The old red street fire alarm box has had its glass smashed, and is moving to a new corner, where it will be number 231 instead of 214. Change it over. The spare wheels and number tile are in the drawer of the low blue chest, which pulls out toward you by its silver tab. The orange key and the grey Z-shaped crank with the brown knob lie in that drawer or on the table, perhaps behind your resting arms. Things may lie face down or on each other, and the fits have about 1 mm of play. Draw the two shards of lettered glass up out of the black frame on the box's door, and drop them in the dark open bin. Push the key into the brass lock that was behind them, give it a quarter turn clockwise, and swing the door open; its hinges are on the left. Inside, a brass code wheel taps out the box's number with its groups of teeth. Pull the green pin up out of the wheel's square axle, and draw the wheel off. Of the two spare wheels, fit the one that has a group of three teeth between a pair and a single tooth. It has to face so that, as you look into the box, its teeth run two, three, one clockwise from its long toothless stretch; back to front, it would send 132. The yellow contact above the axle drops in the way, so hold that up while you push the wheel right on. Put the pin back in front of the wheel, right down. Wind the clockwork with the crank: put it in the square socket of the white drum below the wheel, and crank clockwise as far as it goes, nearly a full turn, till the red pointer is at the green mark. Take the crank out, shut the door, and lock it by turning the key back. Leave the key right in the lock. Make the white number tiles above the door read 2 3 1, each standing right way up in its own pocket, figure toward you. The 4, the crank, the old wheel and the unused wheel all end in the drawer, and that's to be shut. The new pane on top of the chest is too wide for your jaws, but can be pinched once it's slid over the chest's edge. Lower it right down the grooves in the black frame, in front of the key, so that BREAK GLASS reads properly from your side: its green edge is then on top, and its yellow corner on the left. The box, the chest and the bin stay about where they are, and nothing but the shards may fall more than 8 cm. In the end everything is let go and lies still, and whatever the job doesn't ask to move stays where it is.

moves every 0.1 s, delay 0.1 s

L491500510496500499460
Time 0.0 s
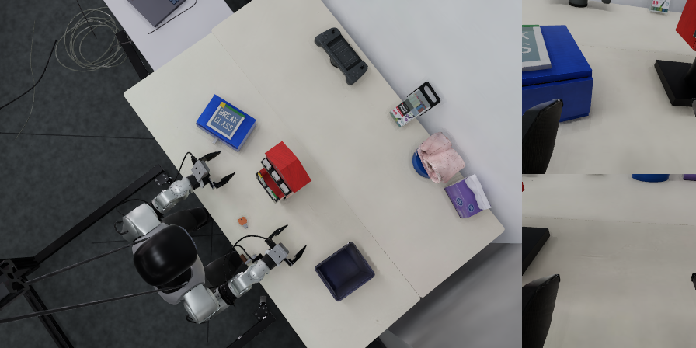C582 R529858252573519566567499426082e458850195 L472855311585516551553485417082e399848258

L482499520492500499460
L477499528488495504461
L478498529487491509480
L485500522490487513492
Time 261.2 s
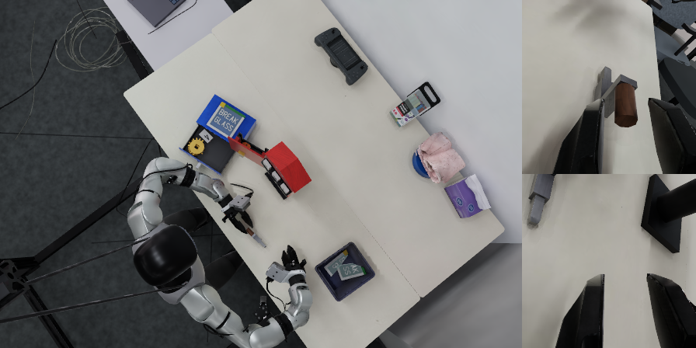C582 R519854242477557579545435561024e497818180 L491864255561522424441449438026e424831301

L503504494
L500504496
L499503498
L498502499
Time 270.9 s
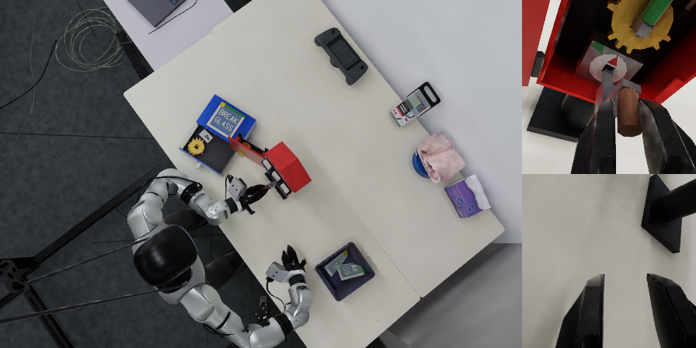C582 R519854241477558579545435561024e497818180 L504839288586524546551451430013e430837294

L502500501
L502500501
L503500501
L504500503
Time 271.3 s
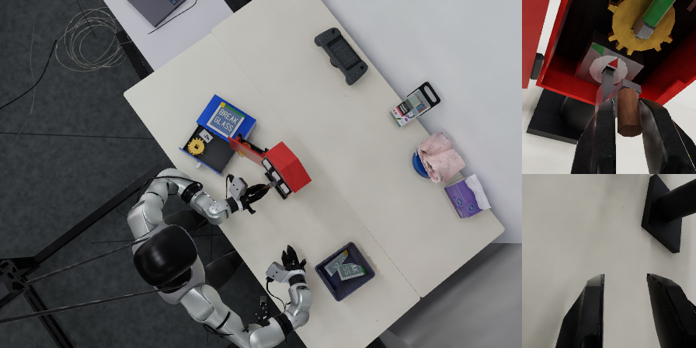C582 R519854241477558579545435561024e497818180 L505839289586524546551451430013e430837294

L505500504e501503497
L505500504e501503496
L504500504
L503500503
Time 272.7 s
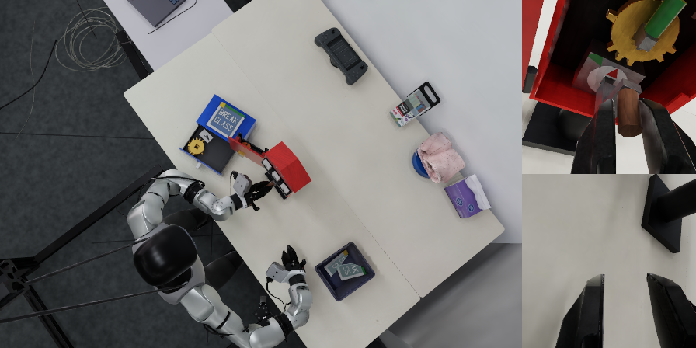C582 R519854241477558579545435561024e497818180 L508839291586524546551451430013e432838293

L504501494
L504503493
L504504493
L504504494
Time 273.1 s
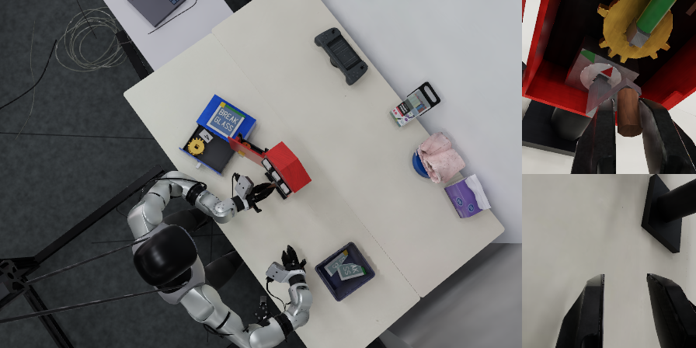C582 R519854241477558579545435561024e497818180 L509839289586524546551450430013e433838291

L504505494
L503506494
L503506494
L503507494
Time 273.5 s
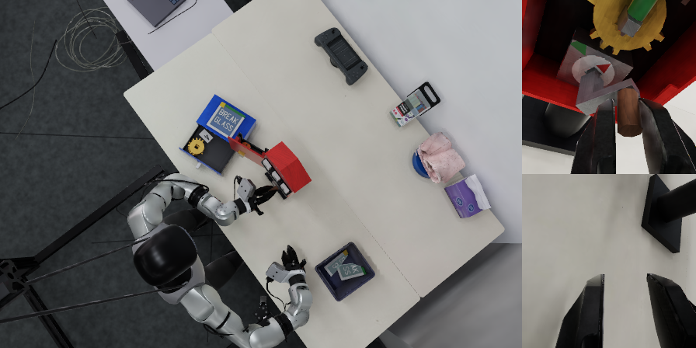C582 R519854241477558579545435561024e497818180 L511840287586524546551450430013e435839290

L503508494
L502508495
L502509496
L501510496
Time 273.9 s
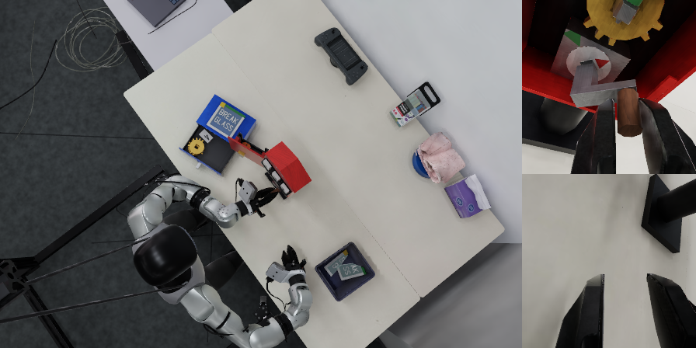C582 R519854241477558579545435561024e497818180 L512842286586523546551450430013e435840288

L501510496
L500511496
L500512497
L499511498
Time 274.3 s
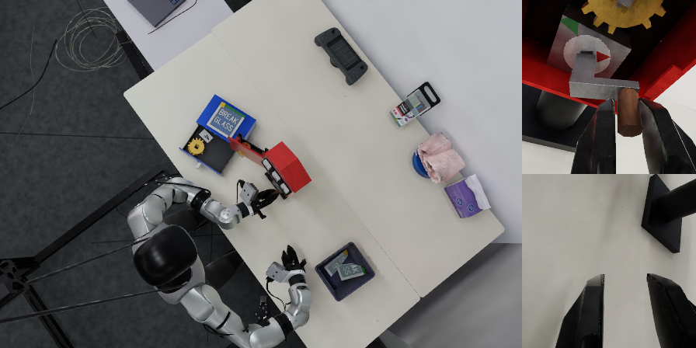C582 R519854241477558579545435561024e497818180 L512844285586523546551450430013e435841287

L499512499
L498512499
L498512500
L497511501
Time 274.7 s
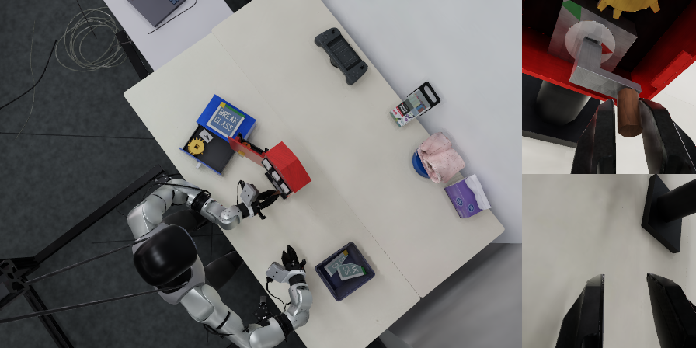C582 R519854241477558579545435561024e497818180 L513847285586523545551450429013e435842286

L497511502
L497510502
L496511502
L495510503
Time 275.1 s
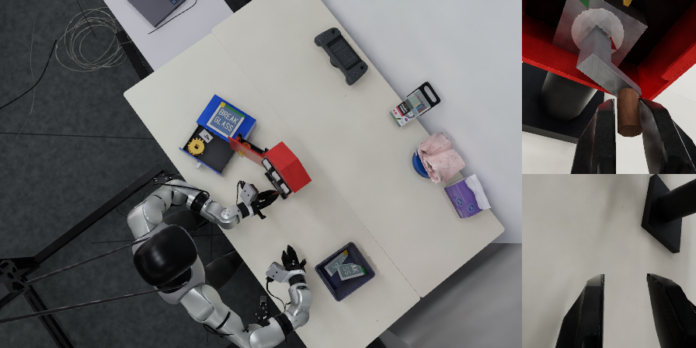C582 R519854241477558579545435561024e497818180 L512850285586523545550450430013e433842286

L495510503
L495509504
L494509505
L494508505
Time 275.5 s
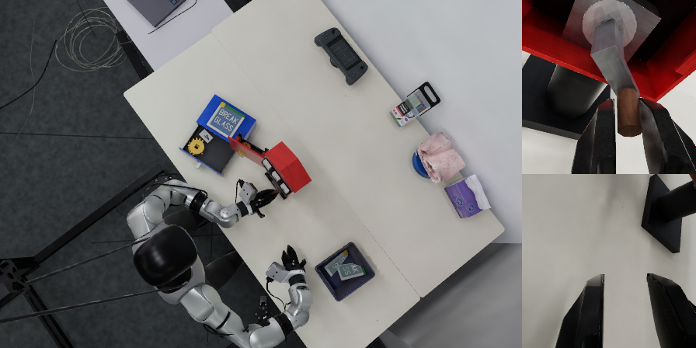C582 R519854241477558579545435561024e497818180 L511852287586523545550450429013e432843286

L494507506
L494506506
L493506506
L494504506
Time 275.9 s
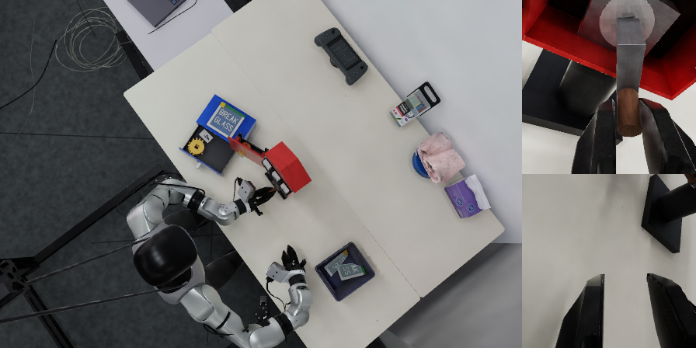C582 R519854241477558579545435561024e497818180 L510854289586524545551451429013e430843287

L494503506
L494502505
L494501506e491502500
L494500506e491502500
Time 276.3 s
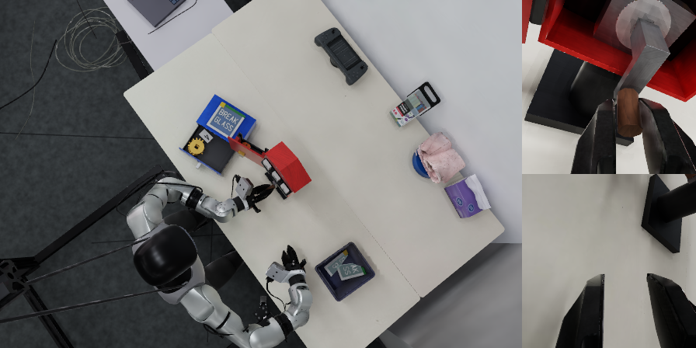C582 R519854241477558579545435561024e497818180 L508855291586524545551451429013e428843288

L494499505
L494499505
L494498505
L495498504
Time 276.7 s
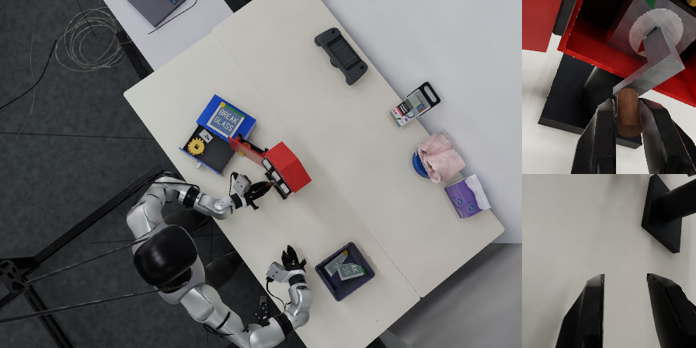C582 R519854241477558579545435561024e497818180 L506854294586524546551451429013e425843289

L495497504
L495496504
L495496504
L496495503
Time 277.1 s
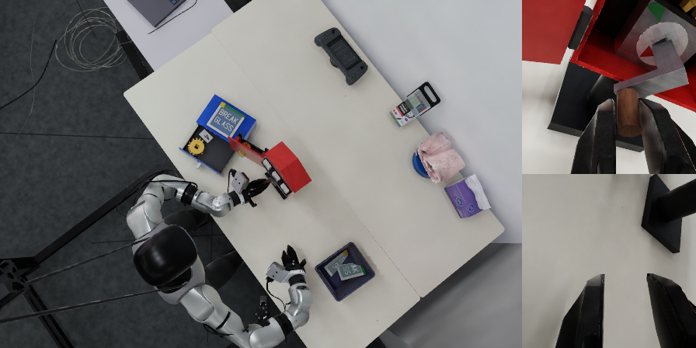C582 R519854241477558579545435561024e497818180 L505853295586524546551451429013e424842290

L496495502
L496494502
L496494502
L497493501
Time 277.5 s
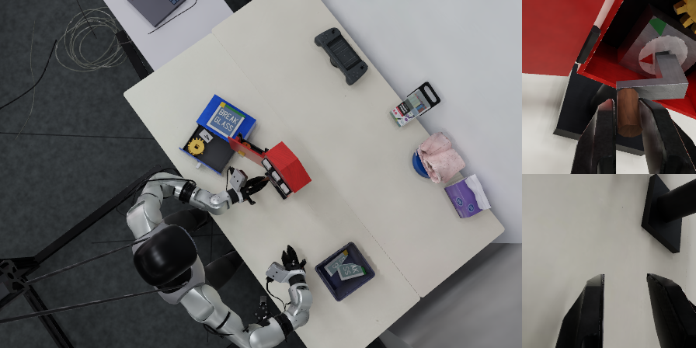C582 R519854241477558579545435561024e497818180 L504851297586524546551451430013e423841292

L497493501
L498493500
L498492500
L499493499
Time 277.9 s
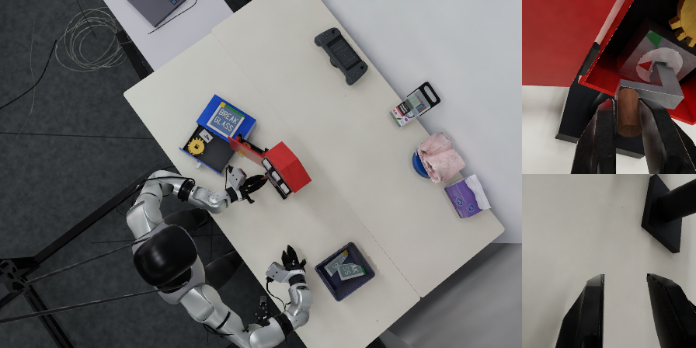C582 R519854241477558579545435561024e497818180 L503848298586524546552451430013e422840293

L499492499
L499492498
L500492498
L500493497
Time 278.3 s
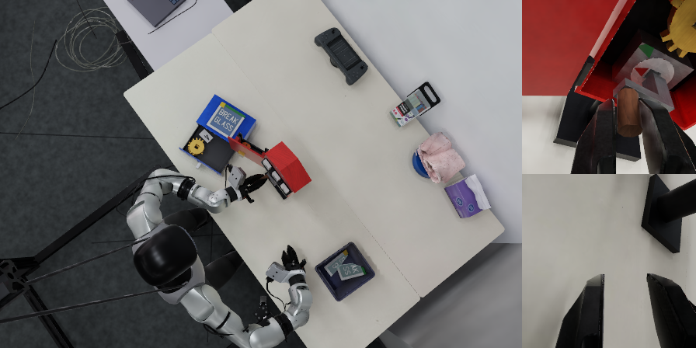C582 R519854241477558579545435561024e497818180 L503845298585524546552451430013e423839294

L501493497
L501492496
L501493496
L502494495
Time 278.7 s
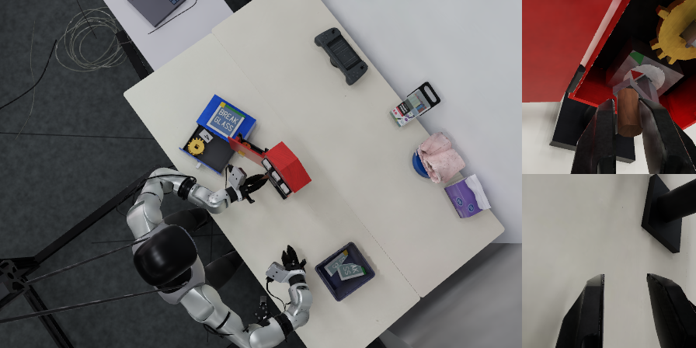C582 R519854241477558579545435561024e497818180 L504843297586524546552451430013e424838294

L502495496
L501496496
L501497496
L501497496
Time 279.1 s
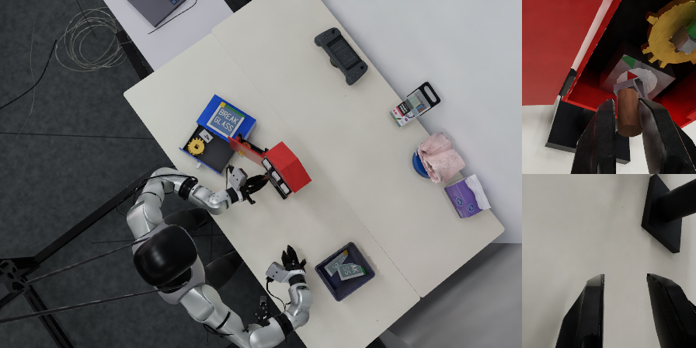C582 R519854242477558579545435561024e497818180 L504842296585524546552451430013e425838295

L501497496
L501497496
L501498497
L501499497
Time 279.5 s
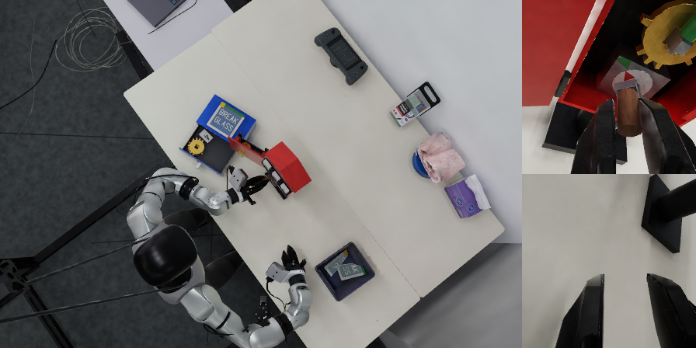C582 R519854242477558579545435561024e497818180 L504841296585524546552451430013e426838294

L500499498
L500499498
L500499498
hold
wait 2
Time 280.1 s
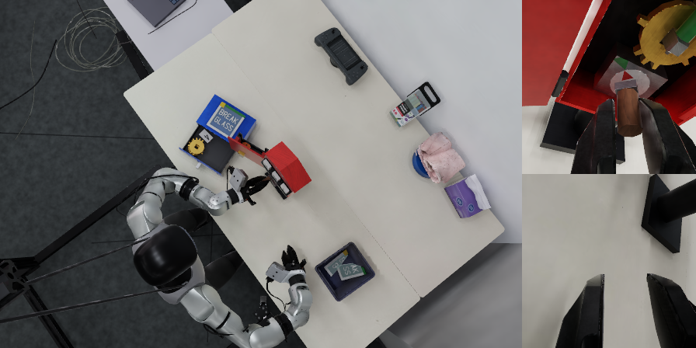C582 R519854242477558579545435561024e497818180 L504841295586524546551451430013e426838294

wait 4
L501500499
hold
L501499498
L501499498
L501499498
L501499498
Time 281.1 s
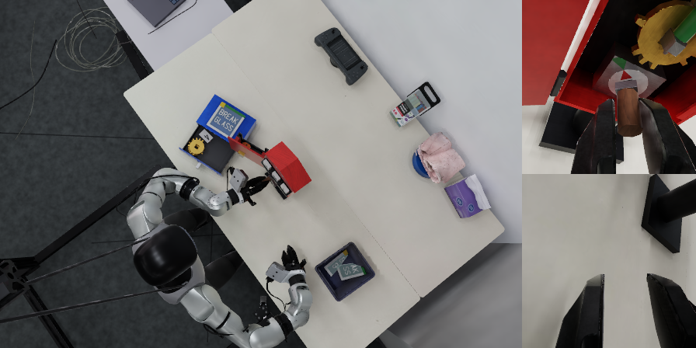C582 R519854242477558579545435561024e497818180 L505840295585524546552451430013e427838294

hold
L501499498
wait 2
L499501501
L498503503
L498503502
L496503500
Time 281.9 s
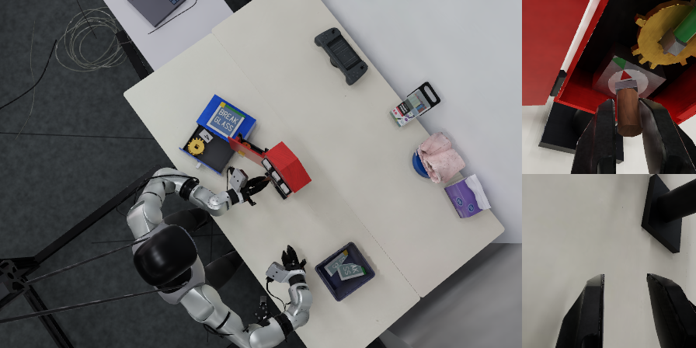C582 R519854241477557579545435561024e497818180 L505840295586524545551450430013e426838294

L494503498
L494502499
L494502498
L493502497
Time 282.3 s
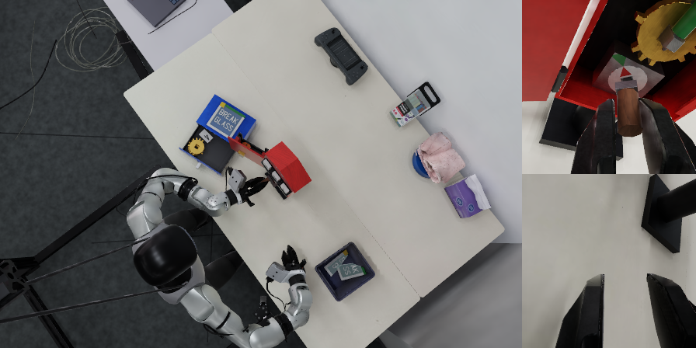C582 R519854241477557579545435561024e497818180 L503840294586524545551450430013e425838294

L494502498
L494502498
L493502498
L494503498
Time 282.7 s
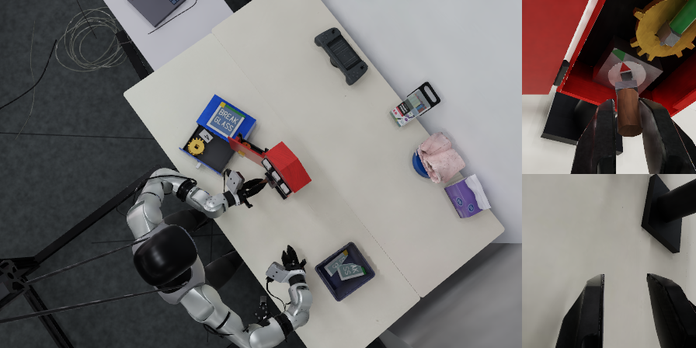C582 R519854242477557579545435561024e497818180 L502840292587523544550450429013e424838294

L493504500
L492503500
L493502500
L493502500
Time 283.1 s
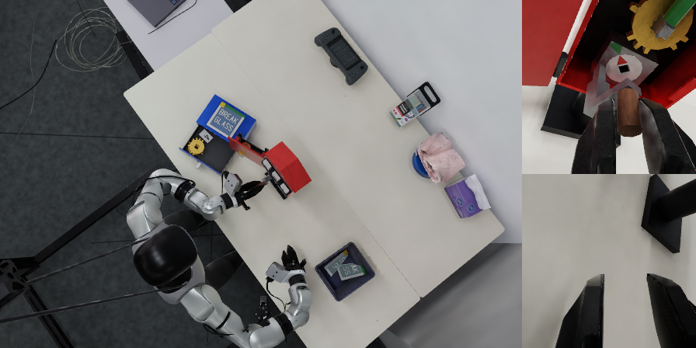C582 R519854242477557579545435561024e497818180 L500840291587523544550450429013e423839294

L492503500
L493503501
L496503502
L497503503
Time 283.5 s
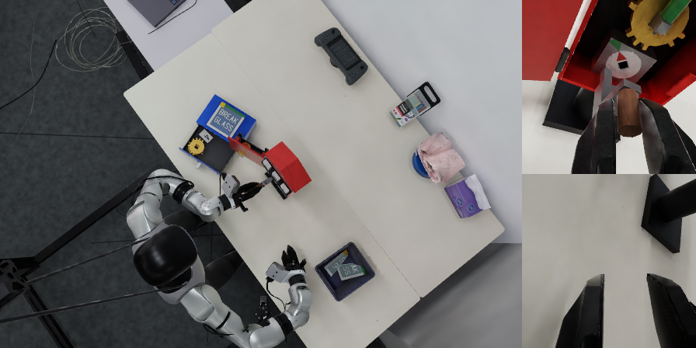C582 R519854242477557579545435561024e497818180 L499840290587523544550450429013e422839294

L497503503
L497503503
L498504503
L498503503
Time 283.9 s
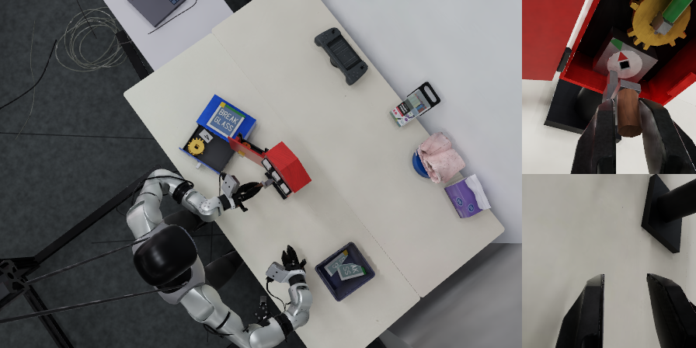C582 R519854242477557579545435561024e497818180 L498840290586523545550450429013e422839294

L499502502
hold
hold
hold
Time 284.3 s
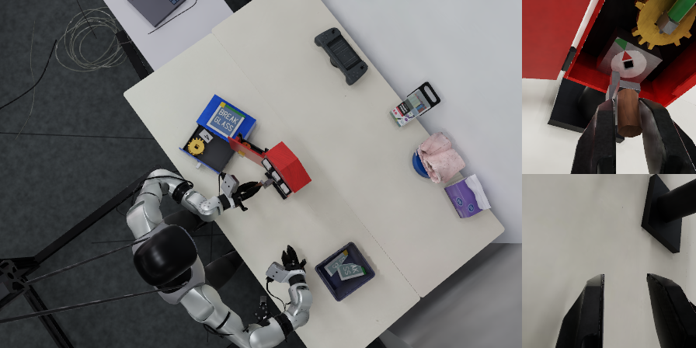C582 R519854242477557579545435561024e497818180 L498841291586524546551451430013e422839294

hold
hold
hold
hold
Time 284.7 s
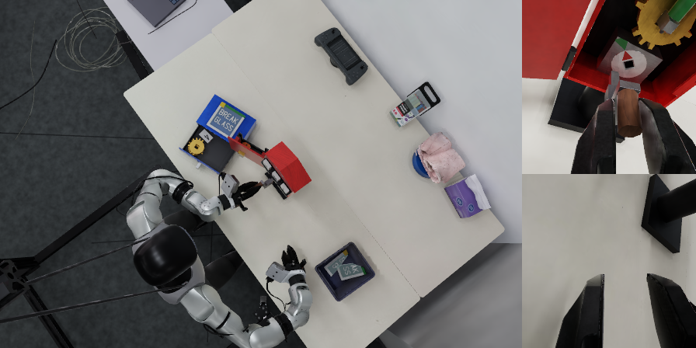C582 R519854242477557579545435561024e497818180 L498841291586524546551451430013e422839294

hold
hold
hold
hold
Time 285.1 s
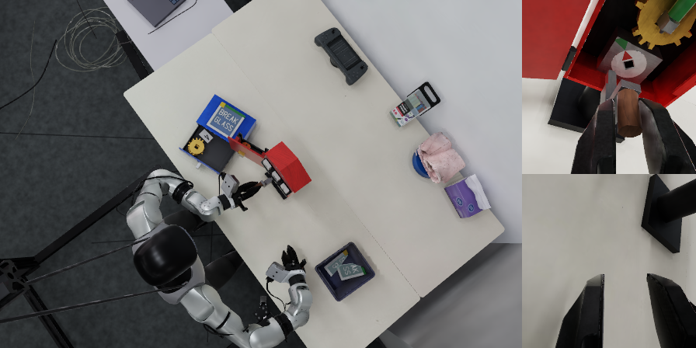C582 R519854242477557579545435561024e497818180 L498841291586524546551451430013e422839293

hold
hold
hold
hold
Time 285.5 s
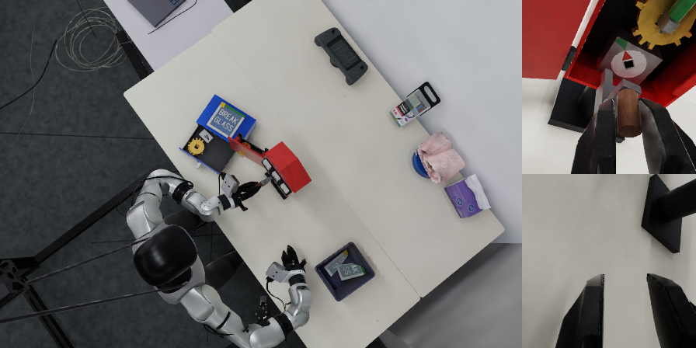C582 R519854242477557579545435561024e497818180 L498841291586524546551451430013e422839293

hold
hold
hold
hold
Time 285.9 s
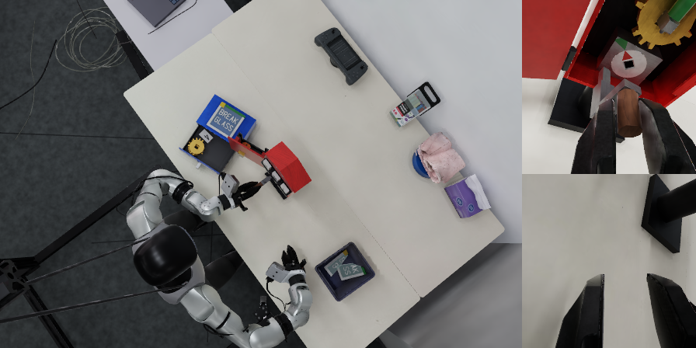C582 R519854242477557579545435561024e497818180 L498841291586524546551451430013e422839293

hold
hold
hold
hold
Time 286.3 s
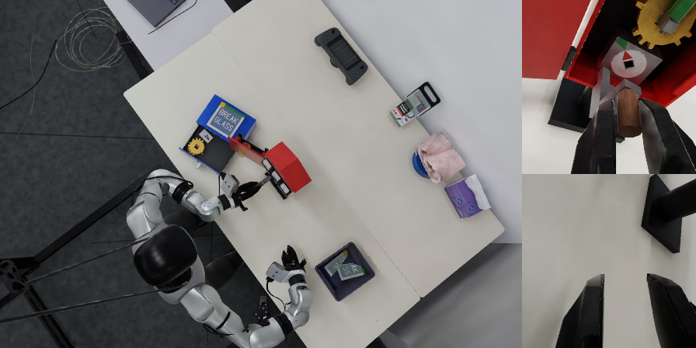C582 R519854242477557579545435561024e497818180 L498841291586524546551451430013e422839293

hold
hold
hold
hold
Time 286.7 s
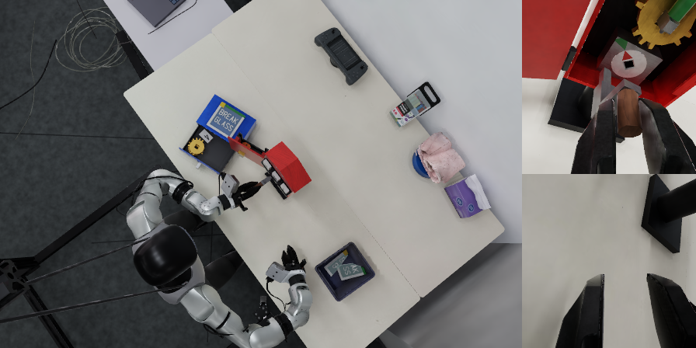C582 R519854242477557579545435561024e497818180 L498841291586524546551451430013e422839294

hold
L488499502500501504490
L477498504501501508490
L467501507501501512490
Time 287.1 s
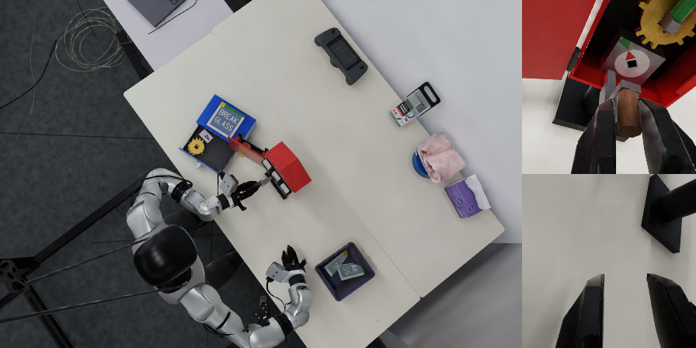C582 R519854242477557579545435561024e497818180 L494841292585527546553454429013e419837295

L464504510501500513490
L473505509501500510490
L477508513501500511490
L477513520502499513490
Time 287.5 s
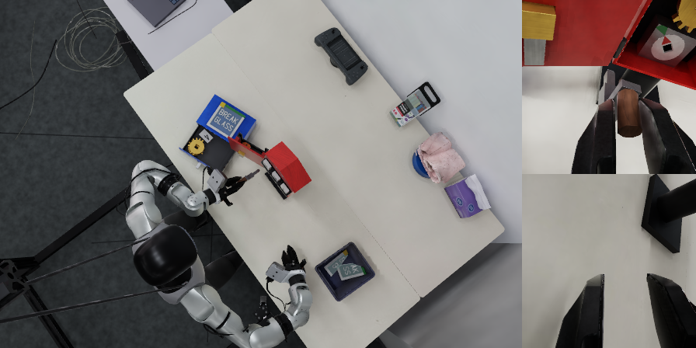C582 R519854242477557579545435561024e497818180 L484843296580538547559464428013e411831300

L480512519502498512490
L482508519501500513490
L481506523502502515490
L484505519502501512490e485477504
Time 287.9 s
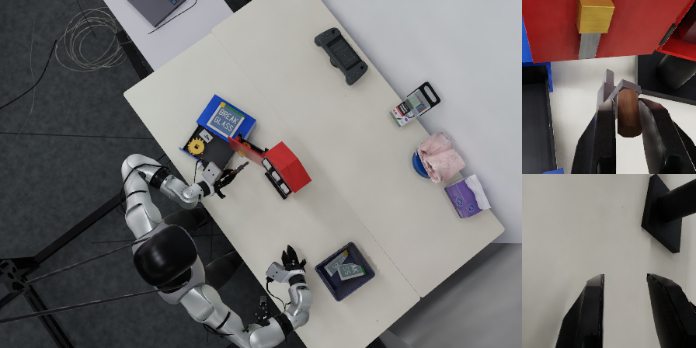C582 R519854242477557579545435561024e497818180 L476846304572549549564479426013e405823303

L486503514501501510490e488482501
L485501514502500510490
L483500517503500510490
L487501511501500507490
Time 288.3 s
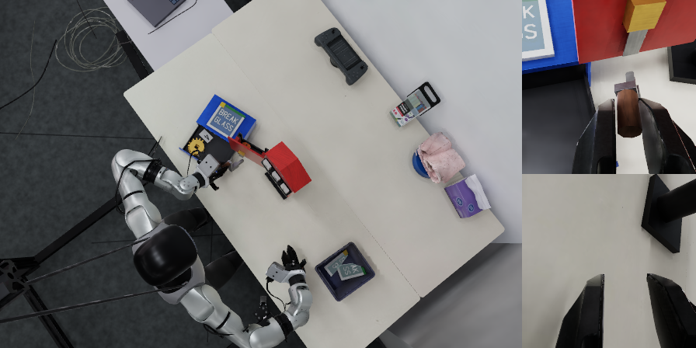C582 R519854242477557579545435561024e497818180 L471847309566557549565489425013e400814304

L488501508501499506490
L490500507501499505490
L490501507502498505490
L491501507502498505490
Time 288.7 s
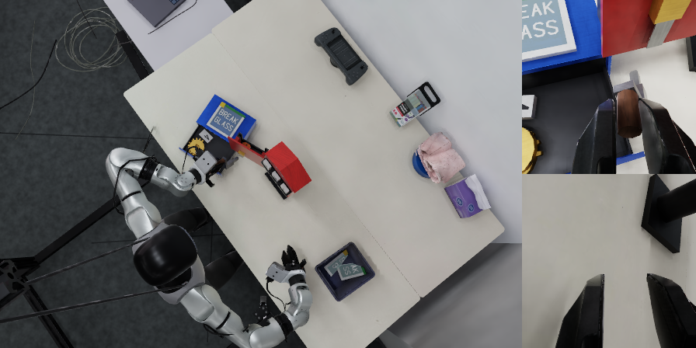C582 R519854242477557579545435561024e497818180 L467848311562560550566495425013e398809304

L491501507501498504490
L491501507501498504490
L492501506501498504490
L495500505501498503490
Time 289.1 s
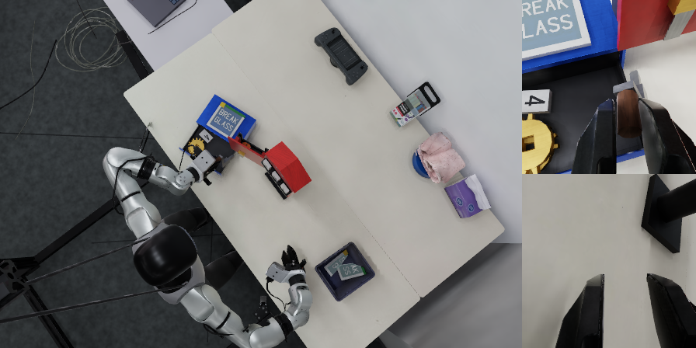C582 R519854242477557579545435561024e497818180 L465848313559562552567499425013e398807304

L496500504
L498499504
L498499504
L498499504
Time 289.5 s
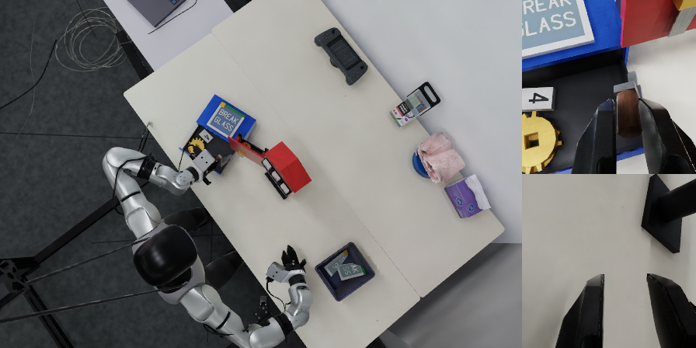C582 R519854242477557579545435561024e497818180 L464848313558563552567500426013e397806304

L498499504
L498500503
L499500502
hold
